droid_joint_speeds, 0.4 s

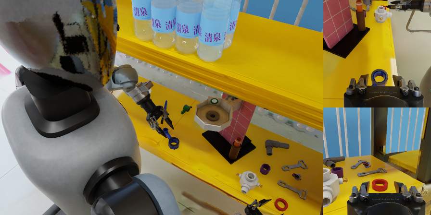R joints -67 45 -11 98 38 19 45, 487 -310 37, 96 -15 -23, -15 -99 2, 57. L joints 64 -37 -20 -108 -14 24 56, 376 165 78, 23 -67 -70, -94 -34 1, 56. Camera -61 -361 924, 42 56 -71, 80 -60 0

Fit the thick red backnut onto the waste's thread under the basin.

[0.14, 0.56, -0.01, -0.14, -0.30, -0.16, 0.64, 0.40, 0.00, 0.00, 0.00, 0.00, 0.00, 0.00, 0.00, 0.46]
